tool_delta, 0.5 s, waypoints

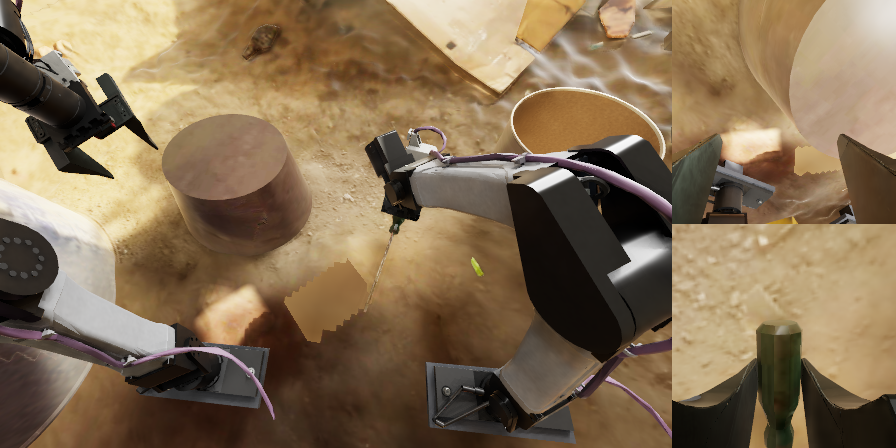R 117 585 309, 23 85 47, 92 -4 -38, 30. L -388 355 309, -3 97 26, 81 -13 57, 87. Camera 647, -6 90 42, 100 7 0

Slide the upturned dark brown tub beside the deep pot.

R382566426491502520470 L546465613505493424500
